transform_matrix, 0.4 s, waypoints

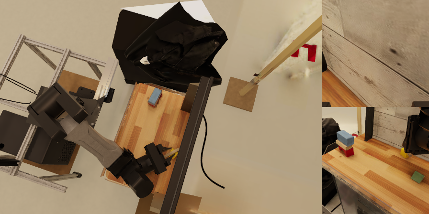R 386 -38 53, 67 66 -35, 70 -71 0, 23. Camera 369 -92 962, -7 22 -97, 95 31 0
matrix: 0.246 0.704 0.666 0.386 0.245 -0.710 0.660 -0.038 0.938 0.001 -0.347 0.053; gripper: 0.023

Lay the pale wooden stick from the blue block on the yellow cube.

matrix: 0.124 0.690 0.713 0.353 0.306 -0.710 0.634 -0.024 0.944 0.139 -0.299 0.103; gripper: 0.022
